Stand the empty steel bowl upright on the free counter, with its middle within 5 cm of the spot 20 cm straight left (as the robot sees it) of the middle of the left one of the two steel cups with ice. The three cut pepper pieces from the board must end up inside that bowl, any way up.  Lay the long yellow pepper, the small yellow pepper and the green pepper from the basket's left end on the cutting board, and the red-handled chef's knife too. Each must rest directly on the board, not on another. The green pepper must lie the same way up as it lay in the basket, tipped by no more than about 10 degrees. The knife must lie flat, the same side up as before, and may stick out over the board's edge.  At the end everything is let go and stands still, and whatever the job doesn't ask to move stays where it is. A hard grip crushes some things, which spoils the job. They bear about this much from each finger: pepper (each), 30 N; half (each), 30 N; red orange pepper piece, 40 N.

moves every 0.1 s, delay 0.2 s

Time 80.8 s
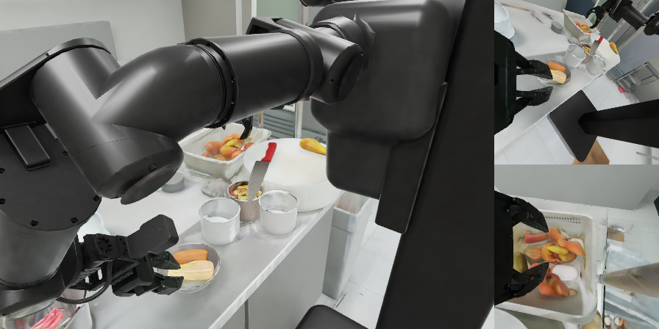C529 R481646575465591524582542462078e575573512 L463636375539572558539544419021e472527313

hold
R499504499500504499494
R498507499501508499494
R496513498501509498487
R496516499501508498487
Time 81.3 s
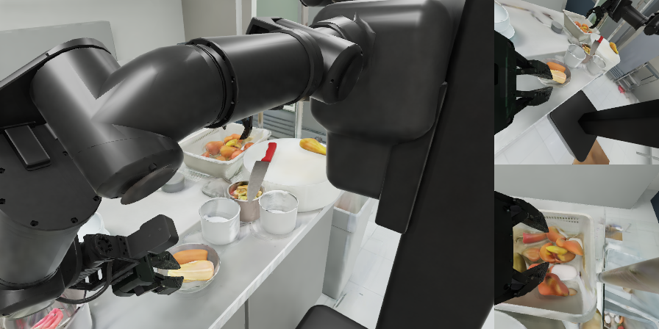C529 R481647576467591526581542458076e573573511 L463636375539572558539544419021e472527313

R495515500501507499487
R496510500501505499487
R498508500500502499487
R498506502500501500487
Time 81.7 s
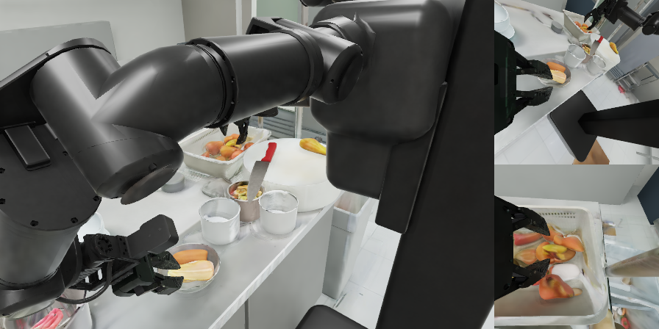C529 R480652576472591531577541451062e569575508 L463636375539572558539544419021e472527313

R499506502500501500487
R498506501500501500487
R498505501500500500489
R498505501500500500493
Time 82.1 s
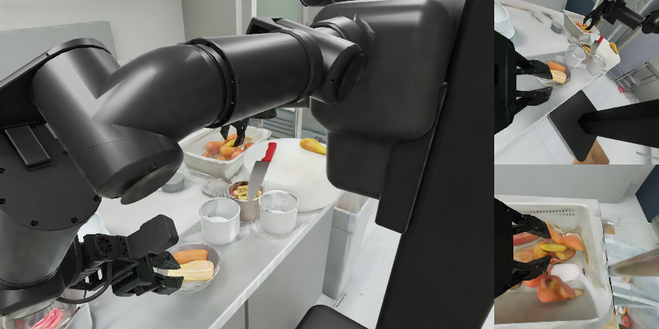C529 R480655577473591532576540449045e565574507 L463636375539572558539544419021e472527313

R499505501
R499504499
R499502498
R499502498
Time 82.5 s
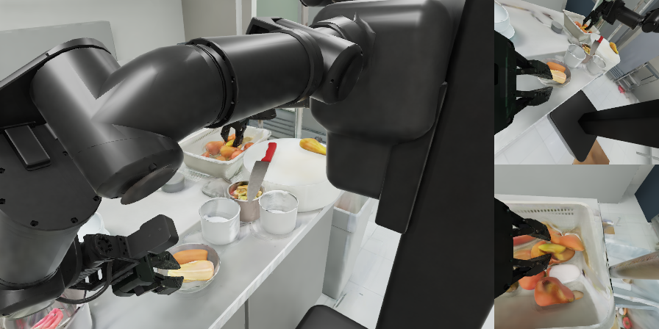C529 R479656578473591532576541449036e563573507 L463636375539572558539544419021e472527313

R499502498
R500502498
R500501498
R500501498
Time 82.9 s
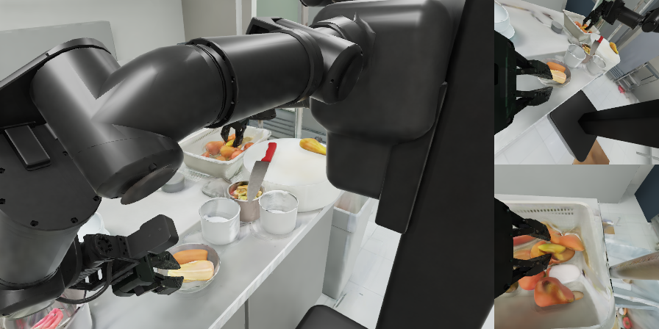C529 R479657578473591532576541449036e563573507 L463636375539572558539544419021e472527313

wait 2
R500501499500500499494
R500501500500500499494
R500501500500500500487
R499500499500500500487
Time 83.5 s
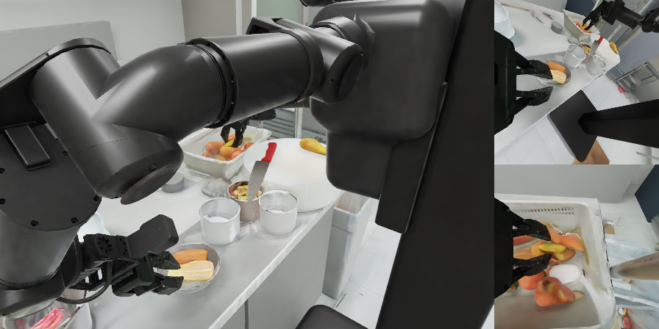C529 R479657577474591532576540449034e563573507 L463636375539572558539544419021e472527313

R499500500500500500487
R500499501500501500487
R500499501501500500487
R500499501501500500488
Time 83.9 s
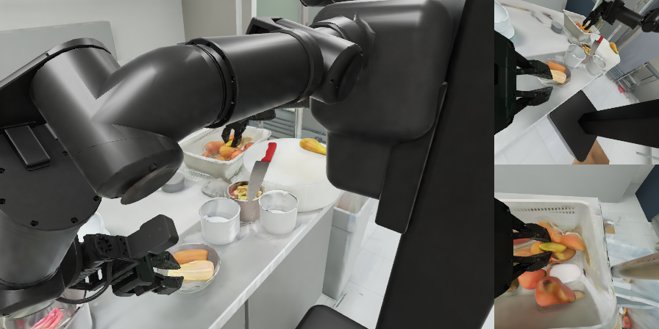C529 R479657577474591532576540449023e563573507 L463636375539572558539544419021e472527313

R501499502500500500488
R501499502500501500494
R501499502500501500494
R501499502500500500494
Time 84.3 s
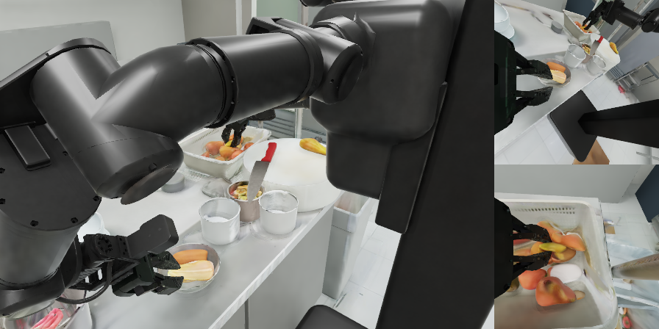C529 R479657577474591532576540449020e563573507 L463636375539572558539544419021e472527313

R501499501500500500504
hold
hold
hold
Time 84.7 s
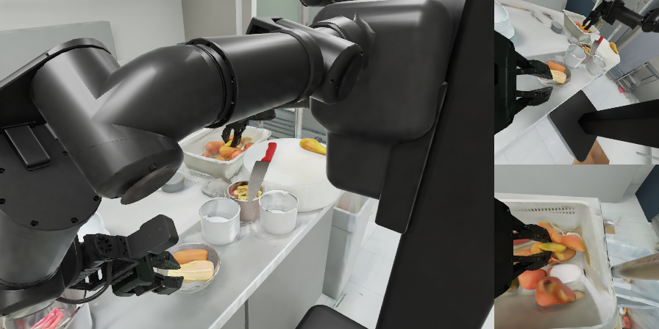C529 R479657577474591532576540449021e563573507 L463636375539572558539544419021e472527313

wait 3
R500491500
R500482500
R499472502
R500468502
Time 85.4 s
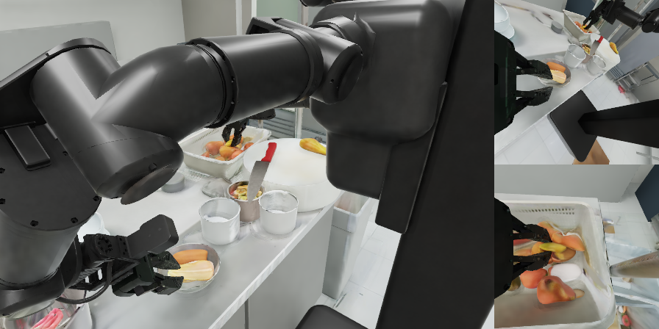C529 R479656577474591532576539448021e563573507 L463636375539572558539544419021e472527313

R508470495502499501500
R516475489
R525486482502498500500
R527491480
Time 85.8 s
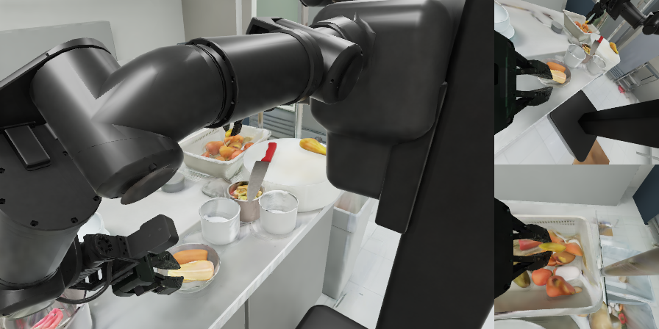C529 R481642576473591533576541449021e571575509 L463636375539572558539544419021e472527313

R529495478502498500500
R529496478502498501500
R530497478502498500500
R530497478502499499500
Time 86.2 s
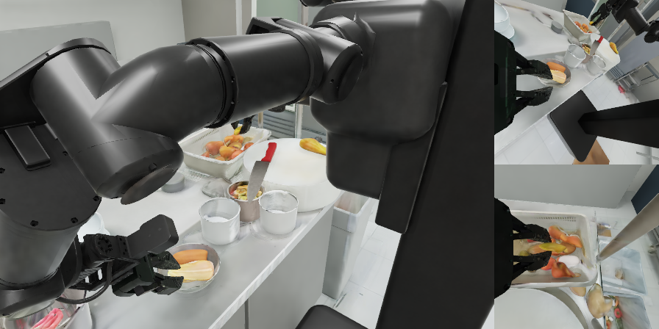C529 R491637568472589535577543452021e586580507 L463636375539572558539544419021e472527313

R530496478502499500500
R529495479502499500500
R531495480502499499500
R530493479503499499500
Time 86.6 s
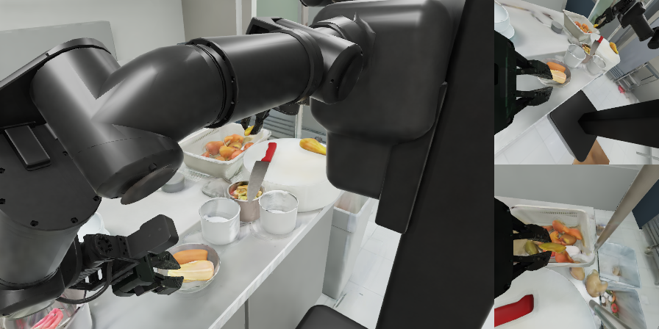C529 R500635561470588537577545455021e599582505 L463636375539572558539544419021e472527313

R531493480503500498500
R530494479
R528494478501499498500
R528495477
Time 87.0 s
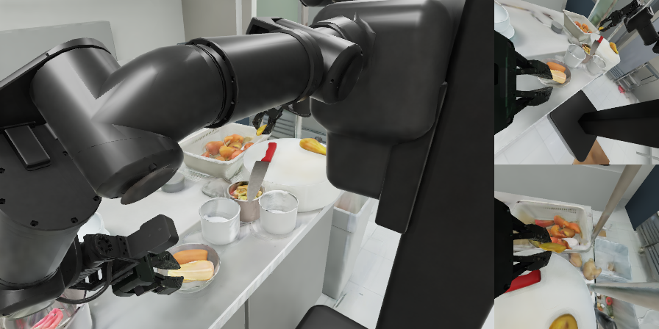C529 R513631552472587541578546457021e613581502 L463636375539572558539544419021e472527313

R527497474501498498500
R526499473500498498500
R524501471498497498500
R523502470498496498500
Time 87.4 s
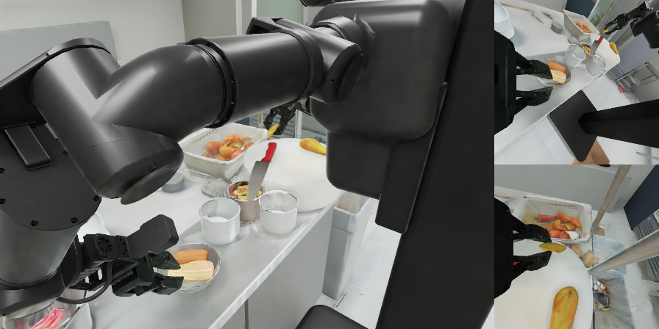C529 R523628543473587542579545459021e624578499 L463636375539572558539544419021e472527313

R522503469498496498500e524483498
R520505468497496499500e522483499
R519509467496495498500
R519511469496496498500
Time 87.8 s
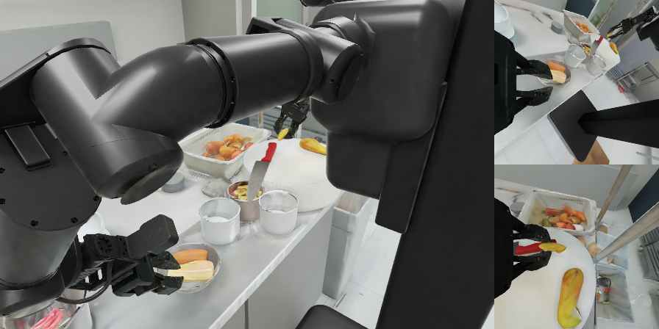C529 R532628532472588539582543462021e633573497 L463636375539572558539544419021e472527313

R512508481498498499500
R509510486498498499500
R507513487e506494500
R508514486498498499500
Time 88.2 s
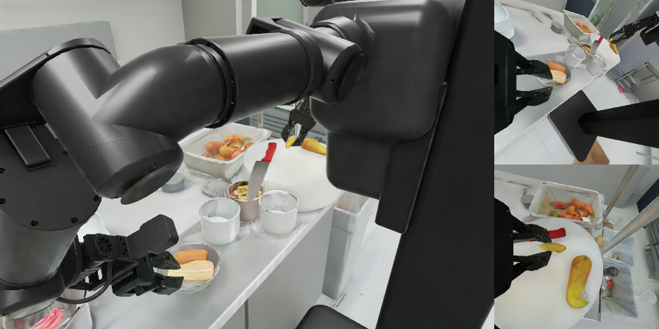C529 R537631522472590534584540464021e639569495 L463636375539572558539544419021e472527313

R506511488498498499500
R504510492
R502510494
R501510496
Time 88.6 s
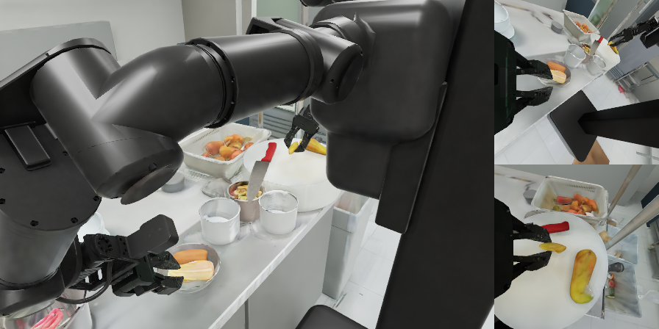C529 R539635518472590532585539465021e641567495 L463636375539572558539544419021e472527313

R501508497
R501507497499499500500
R501507497
R501507499
